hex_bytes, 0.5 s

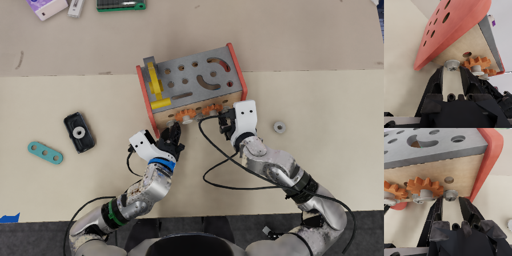R 96 757 241, -29 57 77, 96 16 25, 31. L -43 757 202, 17 46 87, 67 -71 24, 31. Camera 847, 1 97 26, 100 -1 0

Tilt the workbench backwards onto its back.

7388206CA7F58527E19E381072F6338D19079EC9E3
